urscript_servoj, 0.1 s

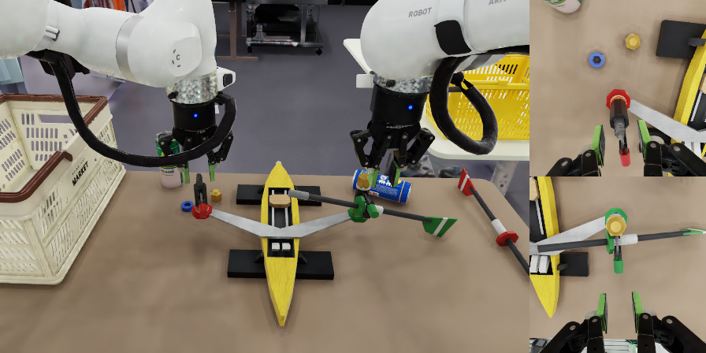R joints 10 -5 11 -118 1 114 17, 490 -208 195, -1 0 -100, 10 -100 0, 33. L joints -26 15 0 -101 1 117 -39, 570 129 138, 1 1 -100, 23 -97 -1, 42. Camera -93 -8 585, 83 1 -56, 2 -100 2
servoj([0.1755, -0.0901, 0.1992, -2.0666, 0.0228, 1.9867, 0.2880]) # right
rq_move(160) # right
servoj([-0.4494, 0.2605, -0.0079, -1.7552, 0.0218, 2.0413, -0.6817]) # left
rq_move(134) # left

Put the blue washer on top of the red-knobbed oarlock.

rq_move(161) # right
servoj([-0.4424, 0.2499, -0.0065, -1.6963, 0.0200, 1.9714, -0.6459]) # left
rq_move(135) # left
